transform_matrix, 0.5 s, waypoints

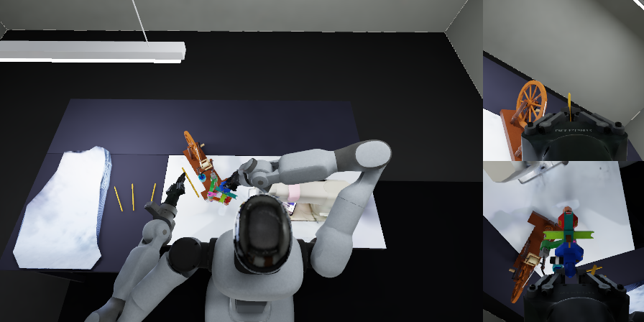R 334 122 350, 25 48 -84, -90 43 -2, 19. L 383 314 342, 96 -20 -19, -5 -82 56, 3. Camera -170 42 1427, 50 1 -87, 1 -100 0
right matrix: -0.355 -0.901 0.249 0.334 -0.764 0.433 0.478 0.122 -0.538 -0.021 -0.842 0.350; gripper: 0.019
left matrix: 0.271 -0.055 0.961 0.383 0.531 -0.824 -0.197 0.314 0.803 0.564 -0.194 0.342; gripper: 0.003

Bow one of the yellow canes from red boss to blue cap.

right matrix: -0.356 -0.900 0.250 0.334 -0.764 0.435 0.478 0.122 -0.538 -0.020 -0.842 0.350; gripper: 0.000
left matrix: 0.020 -0.268 0.963 0.380 0.649 -0.730 -0.216 0.259 0.761 0.629 0.159 0.314; gripper: 0.000
